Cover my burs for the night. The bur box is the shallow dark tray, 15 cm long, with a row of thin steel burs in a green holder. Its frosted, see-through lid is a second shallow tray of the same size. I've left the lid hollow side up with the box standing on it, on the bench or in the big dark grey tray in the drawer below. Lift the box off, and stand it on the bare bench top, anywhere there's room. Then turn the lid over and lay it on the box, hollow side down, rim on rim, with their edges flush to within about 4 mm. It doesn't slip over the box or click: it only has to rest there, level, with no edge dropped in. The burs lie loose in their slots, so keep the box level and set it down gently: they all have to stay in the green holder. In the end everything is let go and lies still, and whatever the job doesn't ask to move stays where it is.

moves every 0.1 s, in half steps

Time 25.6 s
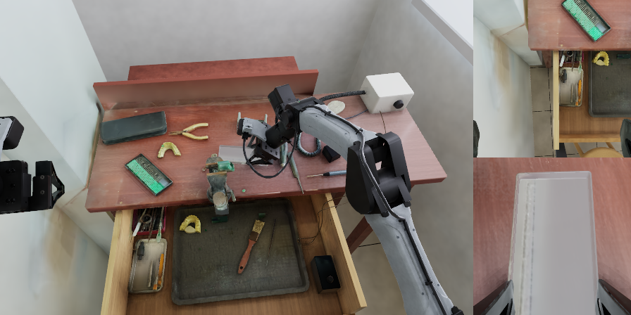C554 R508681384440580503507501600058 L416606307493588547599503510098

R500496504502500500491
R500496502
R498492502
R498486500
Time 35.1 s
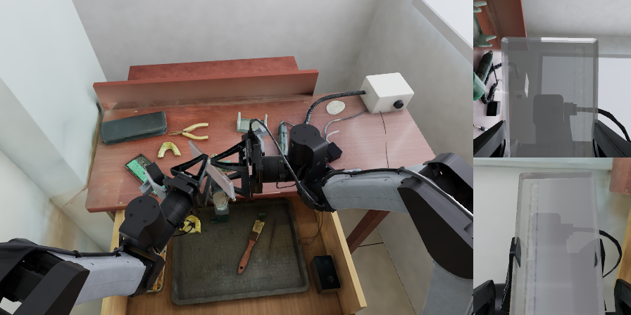C554 R487634336400506496506600504085 L485636342547501588499400501058

R534498527 L492496493
R551492548504506496500 L486500495
R560486561507510492500 L482504495
R543474547512508497500 L485504493
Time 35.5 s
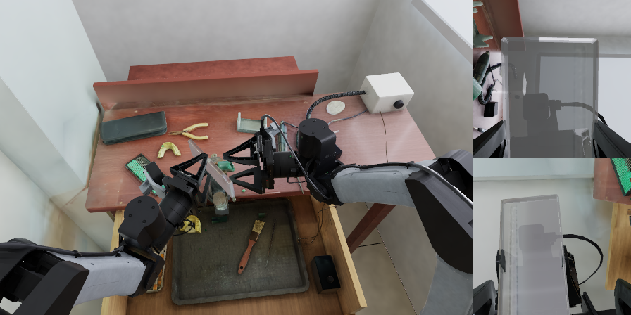C554 R495638343401511500511599499085 L485635343547499588499400500058

R540450551522508500500 L478516496489500509490
R542446557522510498500 L476526498481500519490
R549448566522514498500 L474512500484500523490
R553446570526518496500 L471488508490502525490
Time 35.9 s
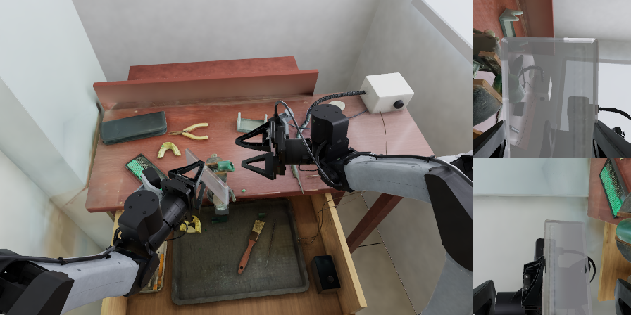C554 R501634350401514506514599503085 L481643342545516588507401515058

R553450570527520492500 L467486518488502529490
R536456555525516494500 L458486525487502533490
R521460538522512498500 L456486529489504535490
R508470523516506499500 L451490532489506535490
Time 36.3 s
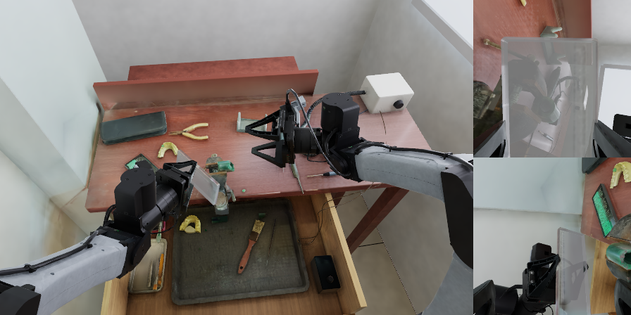C554 R506631356402517514518598510085 L474649345538543582526410535058

R507474517510504501500 L451492532487506535490
R507474517508504501500 L449494534485506537490
R507474517508504501500 L449502536483506537490
R507476515506504500500 L447514538481506539490
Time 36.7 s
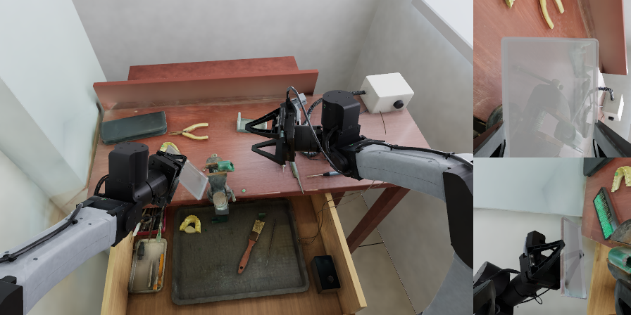C554 R506630358403517515518598512085 L466651349530561574542422547058

R505484510 L443524536479504541490
R504492504 L441526536477502540490
L437524539477502542490
L433526541479500543490
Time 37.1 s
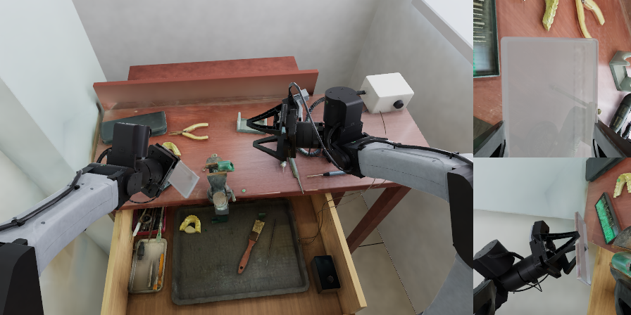C554 R507628358403516516518597513085 L458656353518578560556442559058

L433528541479500543490
L431532539475500542490
L431534539475500544490
L433536539475498544490
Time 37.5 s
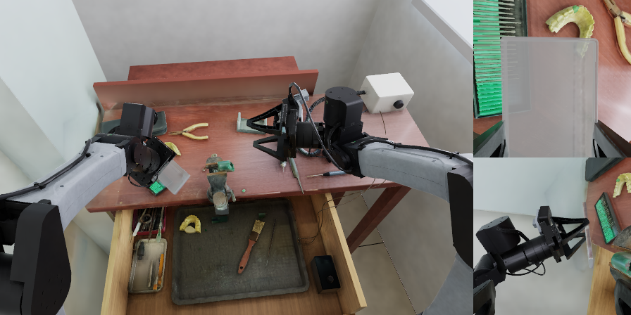C554 R507628358403516516518597513085 L451661358503588548565462565058

L433536537475498544490
L448524526483498533490
L450524522484498531490
L452522518482498531490
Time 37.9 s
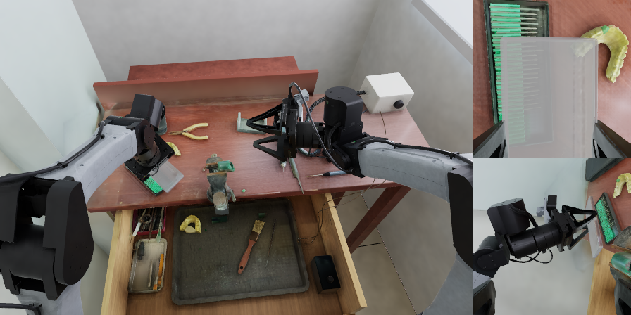C554 R507628358403516516518597513085 L444667362486593534570485569058

L456524521484498529490
L461528515484498527490
L467522512484498523490
L471518512486500521490
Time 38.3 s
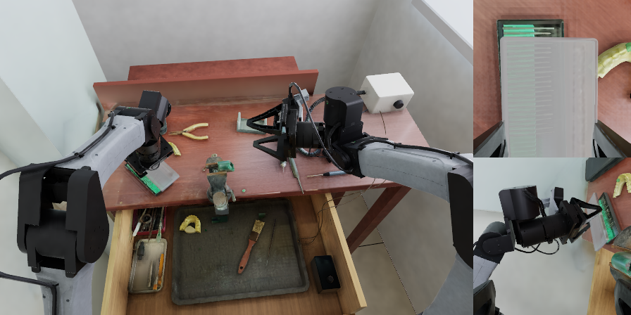C554 R507628358403516516518597513085 L440670365475593525571500571058

L475516510489500519490
L475518506493500515490
L476518504495500510490
L478520502495500508490
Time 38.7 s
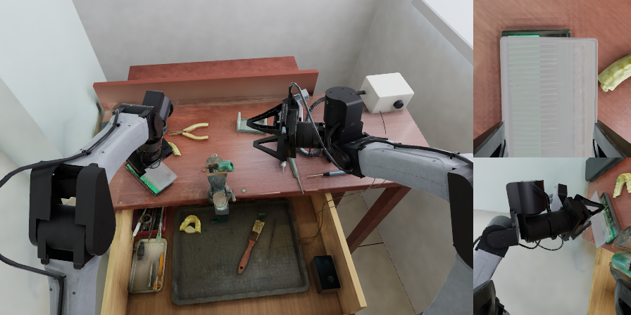C554 R507628358403516516518597513085 L438672366470593522571506571058

L484516505498500506490
L484512503
L486508503
L486506503
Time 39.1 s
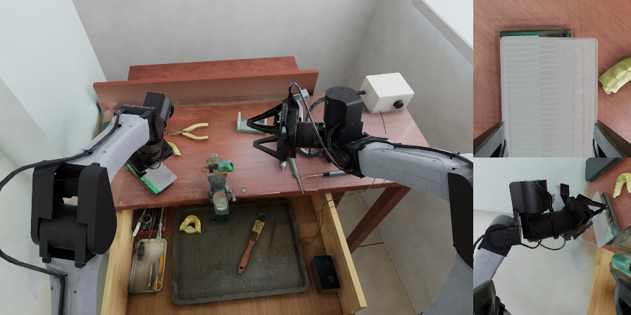C554 R507628358403516516518597513085 L438673366470593522571506570058

L486506501
L486506501
L486506501
L488506501
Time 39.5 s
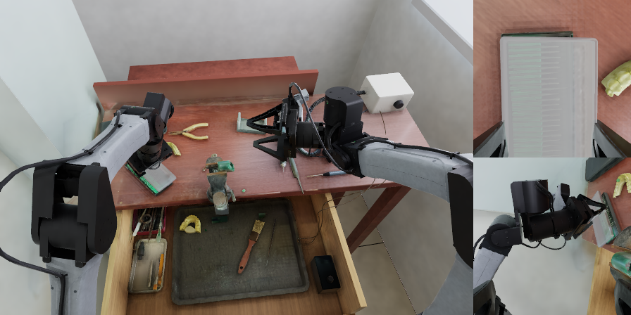C554 R507628358403516516518597513085 L437674366469592522571508570058

L490502501
L496500502
hold
hold
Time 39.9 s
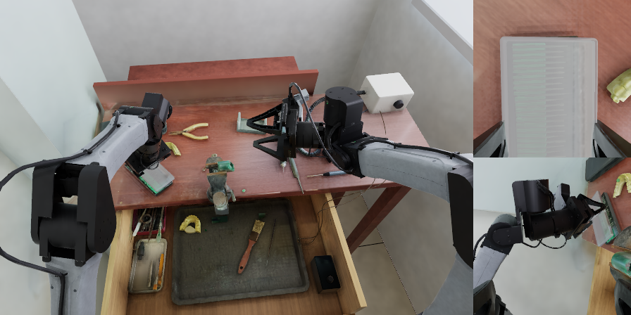C554 R507628358403516516518597513085 L436674366468592521570508570058

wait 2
L500502500
L496506500502500498490
L494510500
L491514491500498498490
L491520483
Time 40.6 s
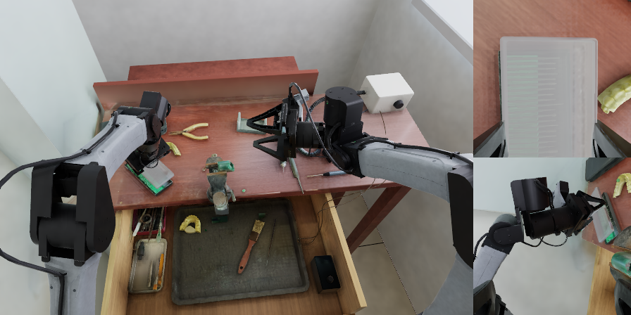C554 R507628358403516516518597513085 L435674369468591525570505571058

L492522479494498496490
L491518481496498496490
L493520481496498494490
L496520480496498494490
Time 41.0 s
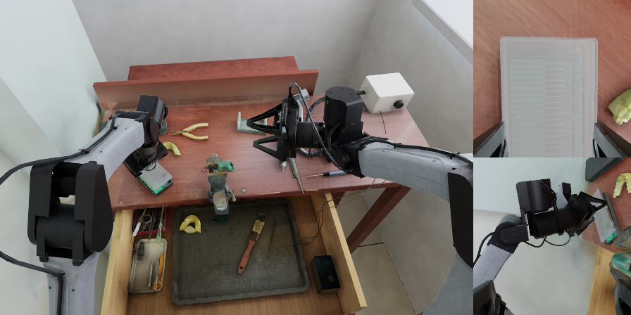C554 R507628358403516516518597513085 L433677368468591525569504572058

L502518480496500494490
L504514480
L503508482
L503504484
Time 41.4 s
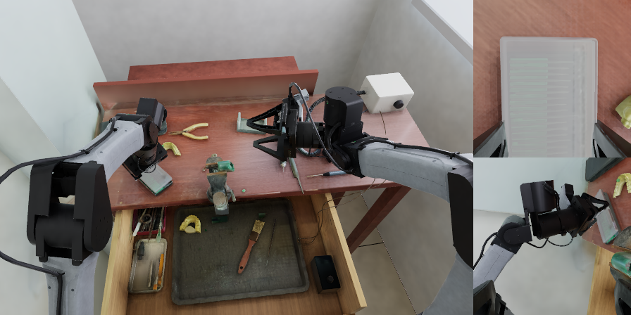C554 R507628358403516516518597513085 L433678368469592525569504572058

L503502484
L503502484
L503502484
L503498488
L503498488
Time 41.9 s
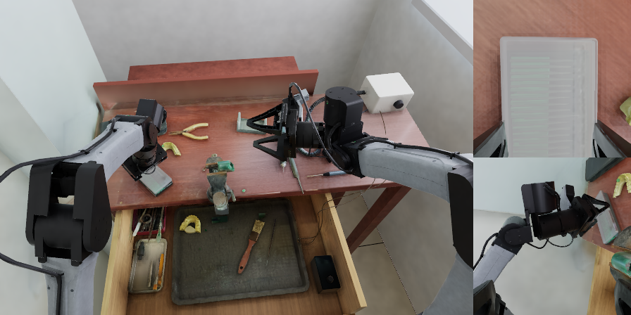C554 R507628358403516516518597513085 L433679367469592524569504572058

L505498490
L503498492
L502498496
L502498498
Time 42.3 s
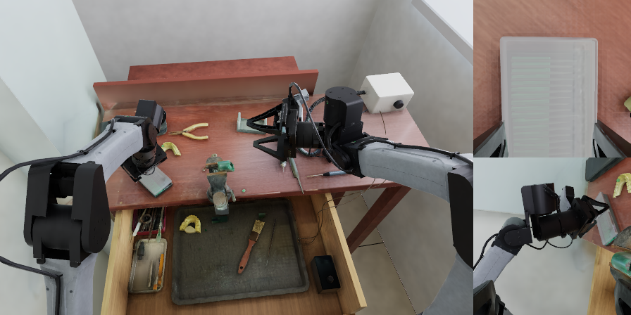C554 R507628358403516516518597513085 L433679366470592524569504572058

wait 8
L502494500
L502490500
L504490498
L504492498
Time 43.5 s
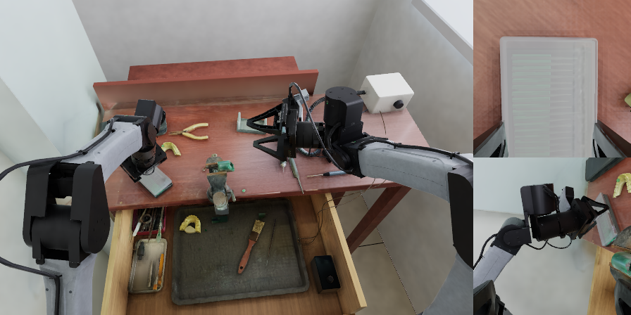C554 R507628358403516516518597513085 L434678366471593523570504572058

L504492498
L504496496
L504496498
L504498498
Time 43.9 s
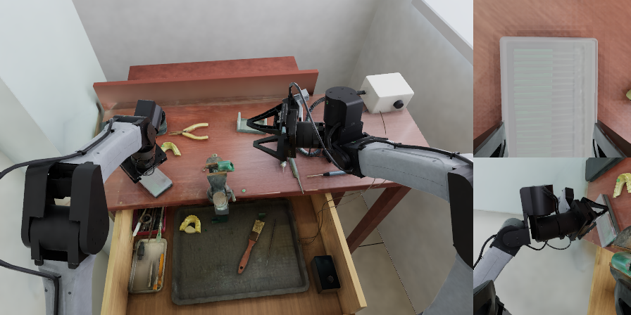C554 R507628358403516516518597513085 L434678365472593523570504572058

L504500500
hold
hold
hold
hold
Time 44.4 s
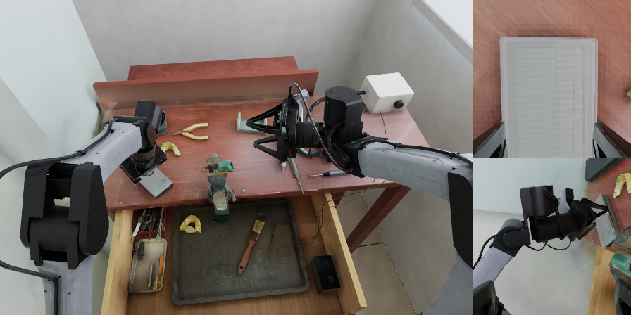C554 R507628358403516516518597513085 L434678365472593523569503572058

hold
L500500502502500504509
hold
L500500502500500502514
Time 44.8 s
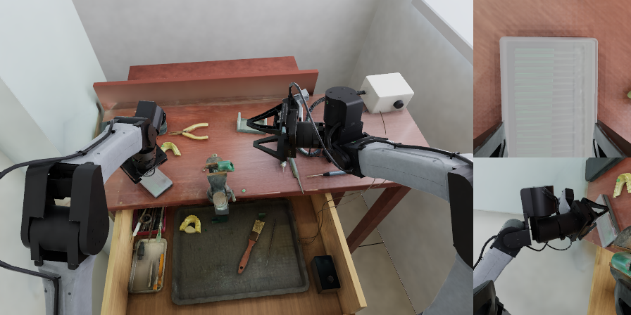C554 R507628358403516516518597513085 L434678365471593523569504572061

L500498502500500502505
L500498502500500502506
hold
L498490502500500502507
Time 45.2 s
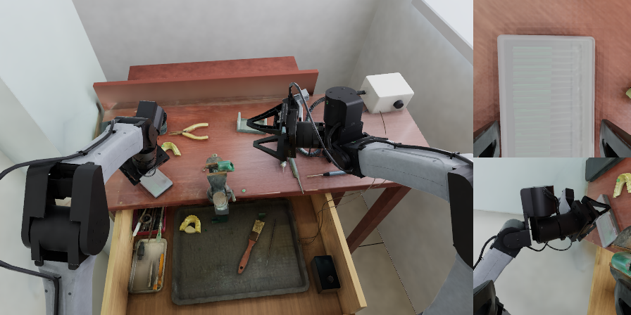C554 R507628358403516516518597513085 L434679364471593523569504572071

L496482502
L496470506502500500507
L497458512504500500505
L501434514508500501510
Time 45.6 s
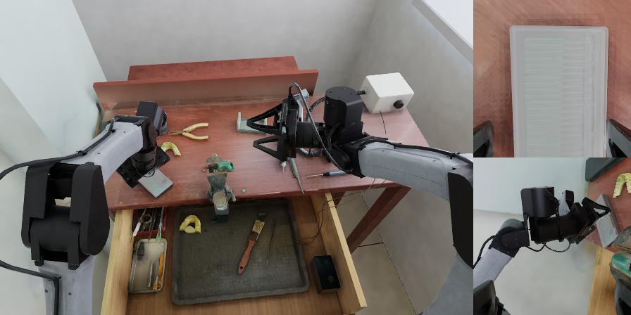C554 R507628358403516516518597513085 L434678362470594519569507572080

L503416514510500501508
L511402509510500499500
L517392507514500499500
L519404508514500499500
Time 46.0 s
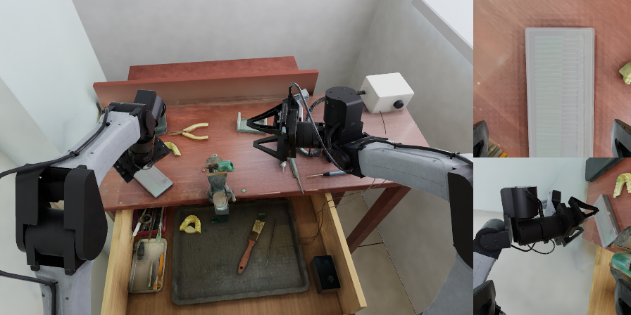C554 R507628358403516516518597513085 L436667361471594519569507572085

L518418505512498499500
L509444509510498501500
L503462510510498501500
L499472512508498501500
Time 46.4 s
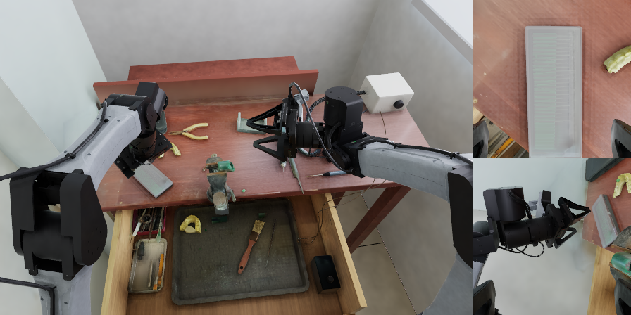C554 R507628358403516516518597513085 L438662360471593520569506572085

L497472510508498501500
L497472512508500501500
L499472512508500501500
L499474510508500501500
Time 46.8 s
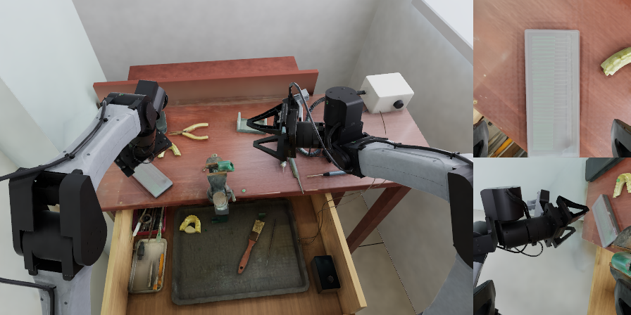C554 R507628358403516516518597513085 L438660361470593521569505572085

L498480506
L498490504
hold
hold
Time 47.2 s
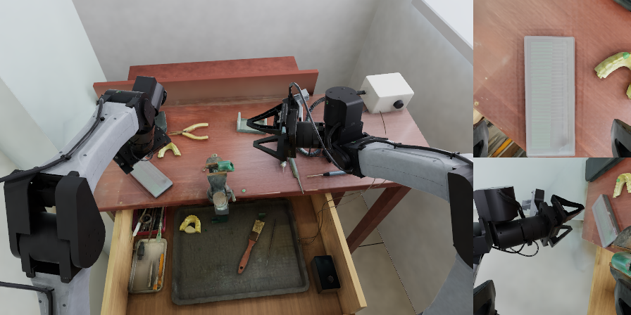C554 R507628358403516516518597513085 L438658361470593524569504572085

hold
hold
hold
hold
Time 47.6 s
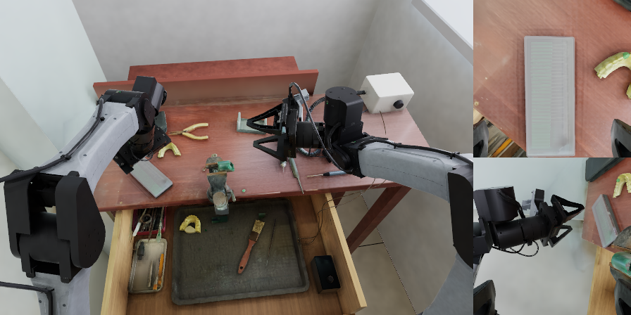C554 R507628358403516516518597513085 L438658361470593524569504572085

hold
hold
hold
hold
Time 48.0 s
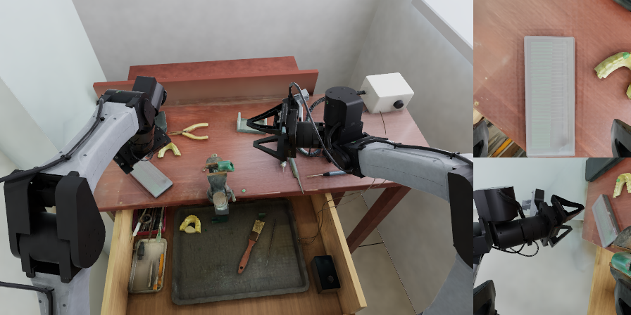C554 R507628358403516516518597513085 L438658361470593524569504572085

hold
hold
hold
hold
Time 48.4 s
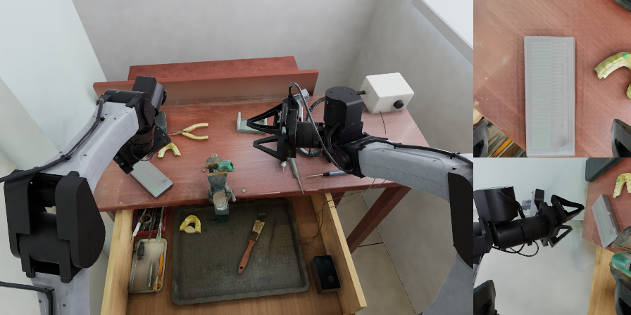C554 R507628358403516516518597513085 L438658361470593524569504572085

done
